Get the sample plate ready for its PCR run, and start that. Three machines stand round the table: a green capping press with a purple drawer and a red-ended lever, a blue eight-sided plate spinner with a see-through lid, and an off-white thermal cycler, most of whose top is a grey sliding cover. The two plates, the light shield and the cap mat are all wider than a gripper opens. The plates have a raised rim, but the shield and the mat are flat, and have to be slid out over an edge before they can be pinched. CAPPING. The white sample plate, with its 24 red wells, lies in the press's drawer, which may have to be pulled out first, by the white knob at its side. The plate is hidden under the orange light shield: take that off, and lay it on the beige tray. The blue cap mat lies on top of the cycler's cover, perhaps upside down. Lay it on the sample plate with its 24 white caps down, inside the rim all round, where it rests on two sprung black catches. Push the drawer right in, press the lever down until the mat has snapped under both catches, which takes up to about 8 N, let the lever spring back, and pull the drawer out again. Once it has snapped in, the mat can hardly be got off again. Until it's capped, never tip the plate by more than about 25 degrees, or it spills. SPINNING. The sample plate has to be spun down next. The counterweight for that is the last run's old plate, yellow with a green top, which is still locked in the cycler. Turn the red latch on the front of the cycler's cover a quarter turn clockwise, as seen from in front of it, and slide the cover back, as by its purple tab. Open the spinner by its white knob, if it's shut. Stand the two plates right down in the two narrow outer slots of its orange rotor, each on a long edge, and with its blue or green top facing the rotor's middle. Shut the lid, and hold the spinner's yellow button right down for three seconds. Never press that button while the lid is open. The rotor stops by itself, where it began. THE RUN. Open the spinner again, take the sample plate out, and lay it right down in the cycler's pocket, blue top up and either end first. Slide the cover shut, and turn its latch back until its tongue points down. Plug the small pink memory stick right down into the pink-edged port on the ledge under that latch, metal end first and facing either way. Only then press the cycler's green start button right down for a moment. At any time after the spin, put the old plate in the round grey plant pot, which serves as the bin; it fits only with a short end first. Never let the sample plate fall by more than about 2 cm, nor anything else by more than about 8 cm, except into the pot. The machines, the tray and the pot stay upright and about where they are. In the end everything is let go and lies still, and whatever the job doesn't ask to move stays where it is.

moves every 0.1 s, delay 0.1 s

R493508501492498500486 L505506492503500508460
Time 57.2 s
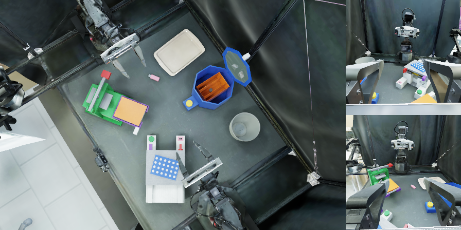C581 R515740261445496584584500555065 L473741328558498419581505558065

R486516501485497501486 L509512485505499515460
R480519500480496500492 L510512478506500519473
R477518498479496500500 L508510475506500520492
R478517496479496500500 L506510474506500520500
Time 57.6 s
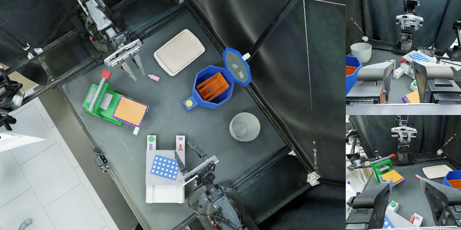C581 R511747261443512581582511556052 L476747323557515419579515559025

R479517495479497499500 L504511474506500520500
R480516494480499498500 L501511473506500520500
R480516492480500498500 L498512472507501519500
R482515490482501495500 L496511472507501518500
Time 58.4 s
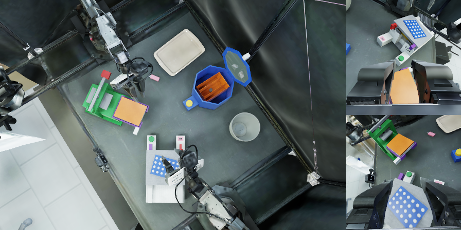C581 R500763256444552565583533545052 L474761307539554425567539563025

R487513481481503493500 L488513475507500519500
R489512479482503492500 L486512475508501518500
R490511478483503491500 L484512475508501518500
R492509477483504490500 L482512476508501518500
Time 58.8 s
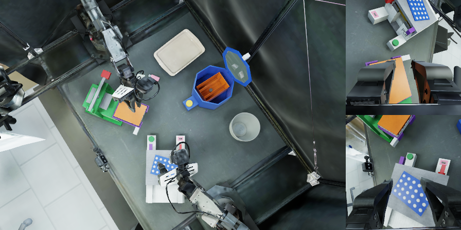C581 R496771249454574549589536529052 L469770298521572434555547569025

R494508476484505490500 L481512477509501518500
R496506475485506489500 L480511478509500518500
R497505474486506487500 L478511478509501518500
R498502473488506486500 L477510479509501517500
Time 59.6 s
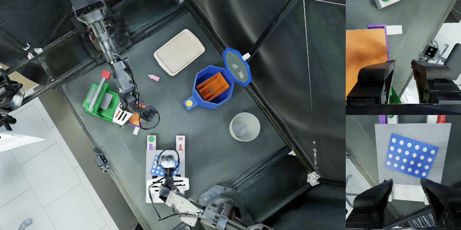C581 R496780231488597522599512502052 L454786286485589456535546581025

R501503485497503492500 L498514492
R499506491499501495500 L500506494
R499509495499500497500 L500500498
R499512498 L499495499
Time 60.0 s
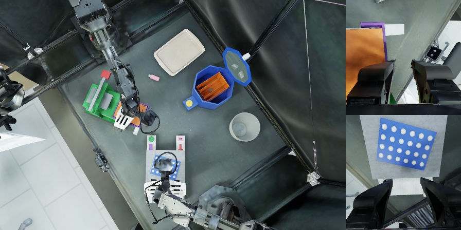C581 R497783227498598518600502497052 L453792283482589457533546582025

R500514499 L499495500
R500509499 L499494500
R500508499 L499493499
R501508499 L499495500
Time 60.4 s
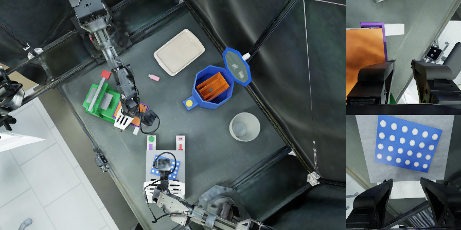C581 R497787226499599517600502497052 L453792283482589457533547582025

R501506499 L500494500
R501505499 L500494500
R502506499 L500496500
R501504499 L500497500
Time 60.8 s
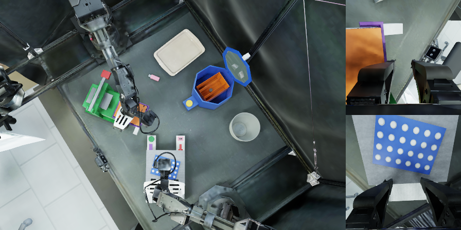C581 R497790226498599517600502496052 L453791283482588457534547582025

R501506499
R501509499
R501509500
R501508499
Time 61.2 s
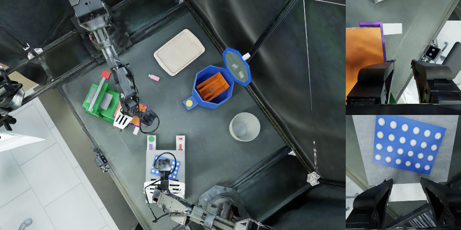C581 R496790226498598517600502496052 L453791283482588456534547581025

R501508499
R501508499
R501508499
R501509499
R501509499
R501508499
R501509499
R501509499
R501508499
R501508499
R501508499
R502506499 L500502503
R502504499 L501503506
R503502499 L502504508
R504500499 L504503509
R504501499 L505502510
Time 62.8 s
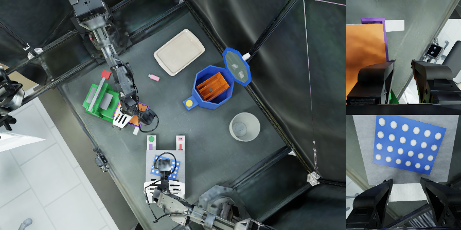C581 R496790226498598518600503497052 L452792285482588457534547581025

R504502499 L507502510
R504502504 L509502510
R504502509 L508502510
R504501514 L509503511
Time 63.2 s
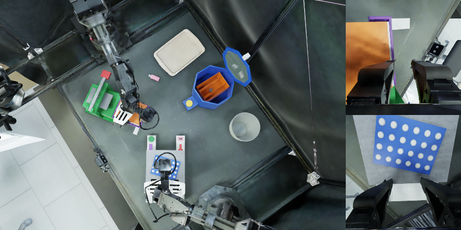C581 R496790226497598517600503497052 L453792287481588456535548581024

R504501518 L509504512
R503501520 L510506513
R502501520 L510506513
R502501520 L508505509
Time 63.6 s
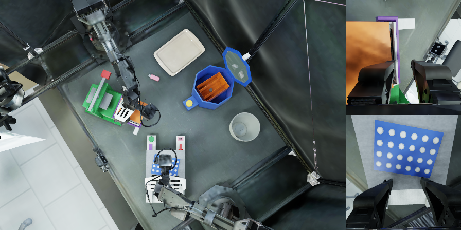C581 R497790231498599517600503497052 L454792290482588456534548581024

R502501520 L506503506
R500500500500500500500 L500500500
R500500500
R500500497
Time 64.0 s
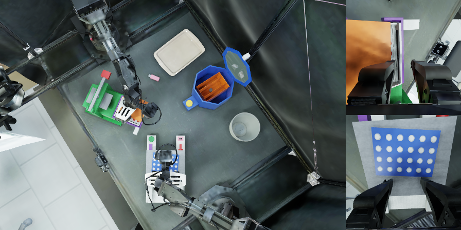C581 R497790234498599517600503496052 L455792291482588456534548581024

R501501497
R501501497
R500500498
R500500498
R501501498
R500500498
R500500498
R500500498
R500500498
hold
R501501498
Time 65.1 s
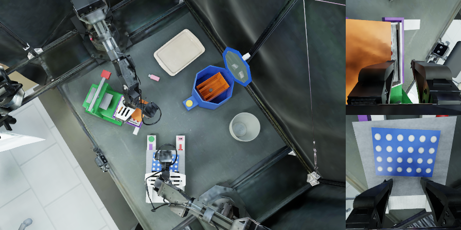C581 R497790234498598517600503496052 L455792291482588456534547581024

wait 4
R500500502 L502501501
R500499505 L504502502
R501500509498500499500 L505502503
R501500513497500500500 L506503504
R500500517497501500500 L505503504
R500500520497502500500 L504503504
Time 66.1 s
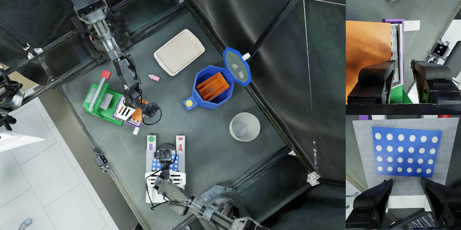C581 R497790235497599514600503498052 L455792292482588456534548581024

R500499522497502500500 L502496502
R500500522497502500500 L501488501
R500500521 L501481501498500501500
R501500522498502500500 L502477502496501501500
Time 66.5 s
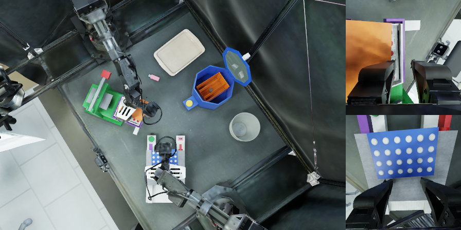C581 R497790239498599510600503498052 L455791292481588457534547581024

R501500517 L506475508492500503500
R503500513 L509474513488500504500
R503500509 L511478521484499507500
R503500509 L511482526482498508500
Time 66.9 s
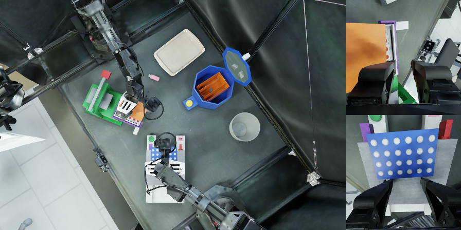C581 R497790242497600508600503497052 L456782293479584449535555576024

R501485508 L511487528481497510500
R500470506 L509490527482498510500
R499469506502501500500 L506495519487498508500
R487472512508503498490 L505499519486499509500
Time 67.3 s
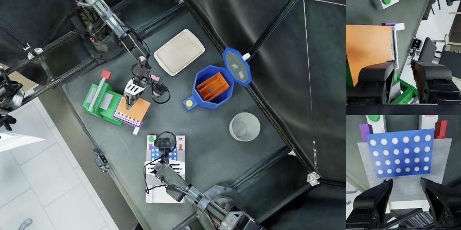C581 R497786242500600506600500497052 L462776303473566430528575560024

R476475518512505495490 L505502522483500509500
R466482521516506493494 L509508528481499511500
R463487524518507493500 L510514528480498512500
R464491526519508494500 L508520528480498513500
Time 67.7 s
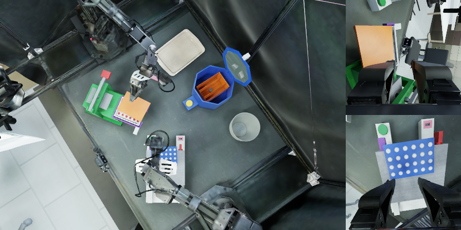C581 R490781246509598518599493489042 L465777310467549419524587543024

R465493526519508495500 L508522527480498513500
R466495526520509496500 L506524524481499512500
R466498525520509497500 L505525521482499512500
R467500525521509498500 L499524508488499509500
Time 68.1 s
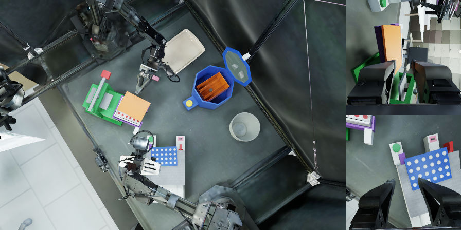C581 R480782253518592534597489478042 L469784318464528411516596524024

R467501524521509498500 L494522498494499507500
R478497517514505500500 L492514495497499504500
R480495516513504501500 L492507497498500503500
R481496517514505502500 L493503500499500503500
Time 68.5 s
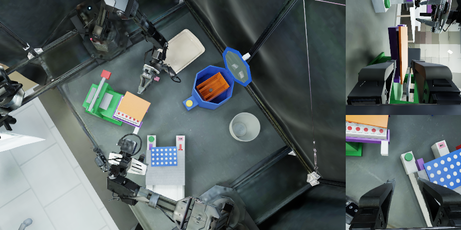C581 R469787259527582550594490466042 L470791319463517409510598514024

R480497516514505502500 L494502501
R486494511510503502500 L494501501
R488492510509503502500 L494501501
R489492511509503502500 L495500500
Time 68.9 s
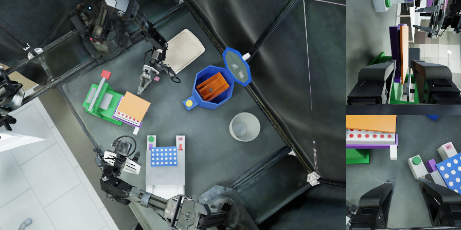C581 R465790262530576558592493461042 L470792319463517409509599514024

R489492511508503503500 L497500500
R489491510508503503500
R490490510508503503500
R491490509507502503500
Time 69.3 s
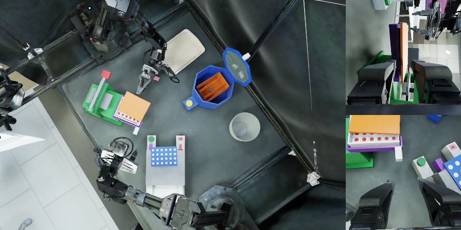C581 R462791264532571562591496458042 L469792319463516408508599514024

R490490508507502503500
R491489508506502503500
R494488507505501503500
R496487506504501503500
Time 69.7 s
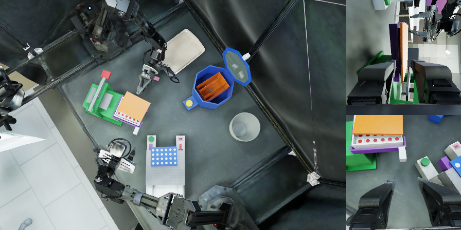C581 R460793265533569565590498456042 L469792319463516408507599514024

R497486505503501503500
R497486505503501503500
R497486505503501503500
R497486505503501503500
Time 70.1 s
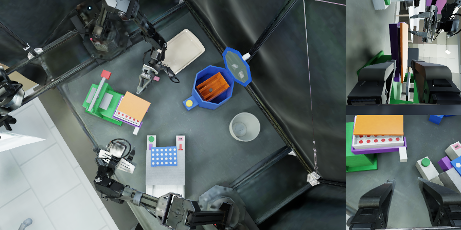C581 R460793265533568565590499456042 L469792319463516408507599514024

R497488504
R498490503
R499493502
R500494501
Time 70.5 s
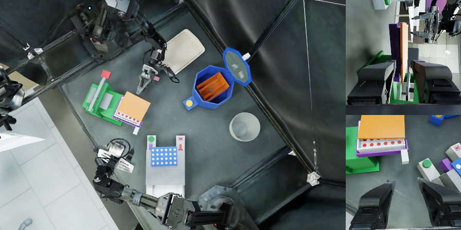C581 R459791266533567567590501455042 L469792319463516408507599514024

R500495501
hold
hold
hold
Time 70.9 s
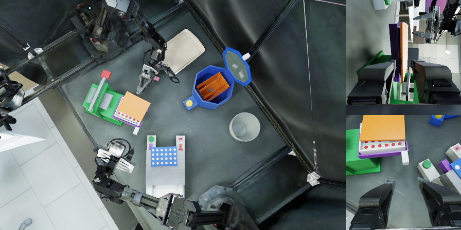C581 R459789266532567567589502455042 L469792319463516408507599514024

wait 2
L499502492500503500500
L498503483500506499500
L497502480500507499500
L499501482500506499500
L502500490500503499500
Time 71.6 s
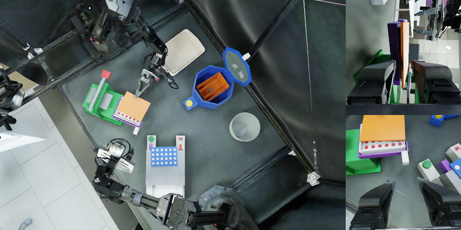C581 R459789266532567567589502455042 L467793315457516411508599513024

L504499495
L504498497500500499476
L504499498500500500476
L503499498500500500489
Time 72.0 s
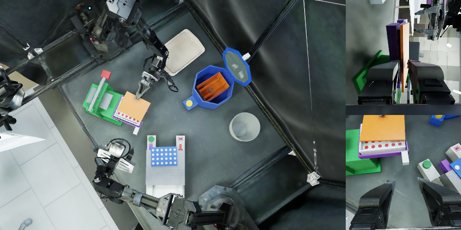C581 R459789267532567567589502455042 L466793313455516412508599513009

L504499498500500499495
L503500499500500499495
hold
L501490500
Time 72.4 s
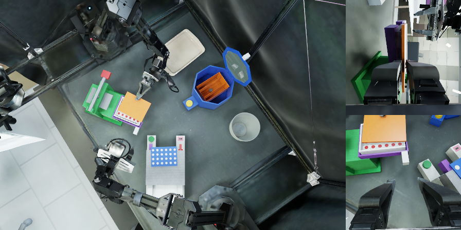C581 R459789267532567567589502455042 L467793313455515412508599513005

L501481500
L502474503501499499497
L504472505500498499497
L510475513501493499497
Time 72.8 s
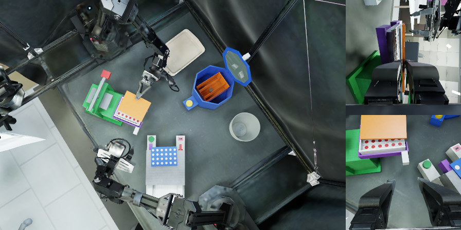C581 R459789267532567567589502455042 L467788313455517412508599515004

L514479521502490499497
L518486530504485500497
L520492535505483501497
L515495528504486501497
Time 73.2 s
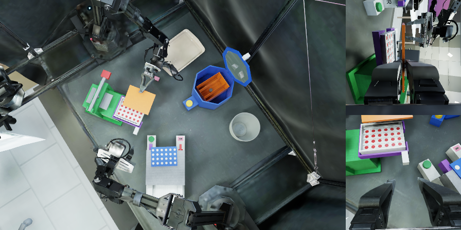C581 R459789267532567567589502455042 L473782320467521408507598519004

L515497528504486501497
L516498531505485501497
L515499528504486501497
L516500530504485501497
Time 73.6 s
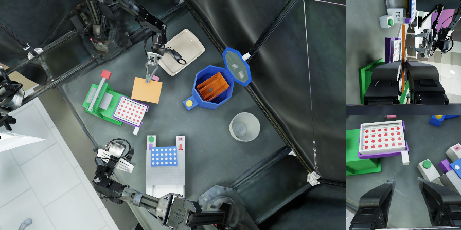C581 R459789267532567567589502455042 L480781330483526405502597526004

L517501532505484501497
L515501528504486501497
L517502530504485501497
L517503531505484502497
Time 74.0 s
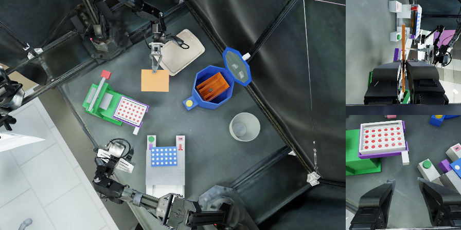C581 R459789267532567567589502455042 L486782340499531405498595531004

L515503528504486502497
L515505529504486501497
L516507531505484502497
L515507529505485502497
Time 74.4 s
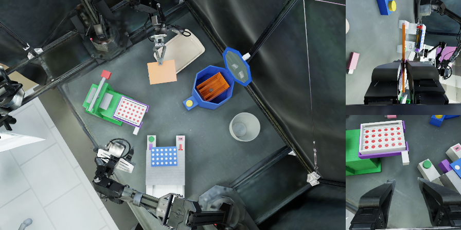C581 R459789267532567567589502455042 L493783351516537409490593536004

L516507529504485501497
L517509531504485501497
L515508528504486501497
L517509529504485501497
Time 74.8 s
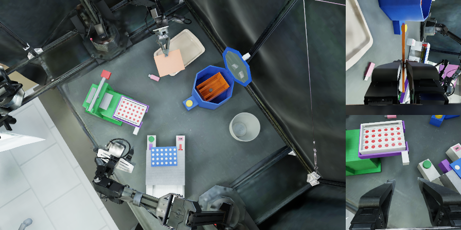C581 R459789267532567567589502455042 L499786361531543415483590540004

L519511531504484501497
L517510529504485501497
L517514528503485502497
L516515527503486502497
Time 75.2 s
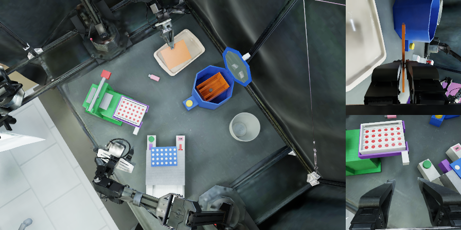C581 R459789267532567567589502455042 L506789371545548425476588542004

L515515525503487501497
L510516517502492500497
L505517508501496500497
L501517504
